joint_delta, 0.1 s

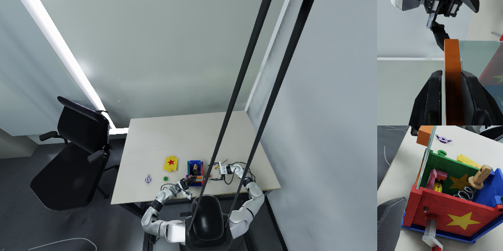R joints -64 -63 74 27 66 -36 63, 312 -84 146, 10 95 -29, 94 1 34, 79. L joints -27 58 -27 -12 32 -34 0, 275 20 163, 42 -91 0, 0 -1 -100, 14. Camera -77 75 1094, 65 -4 -76, -9 -100 -2

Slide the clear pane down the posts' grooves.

R500500500500500500500499 L513472479555570471561496
